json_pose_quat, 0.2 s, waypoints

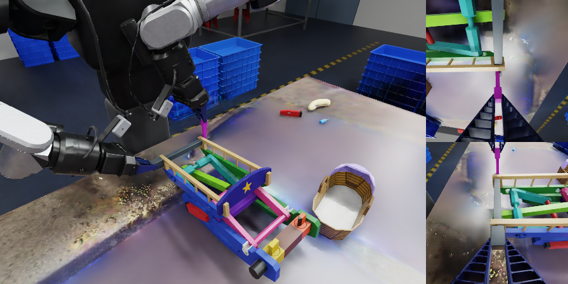R 226 -117 91, 5 86 -51, 99 2 14, 22. L 215 62 153, 13 29 -95, -99 -2 -15, 12. Camera 720 -321 550, -61 51 -60, 64 77 0
{"right": {"position": [0.226, -0.117, 0.091], "rotation": [0.308, -0.581, -0.645, -0.389], "gripper": 0.022}, "left": {"position": [0.215, 0.062, 0.153], "rotation": [0.152, -0.712, 0.683, 0.052], "gripper": 0.012}}

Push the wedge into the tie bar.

{"right": {"rotation": [0.307, -0.581, -0.645, -0.389], "gripper": 0.000}, "left": {"position": [0.213, 0.060, 0.151], "rotation": [0.150, -0.712, 0.684, 0.051], "gripper": 0.000}}
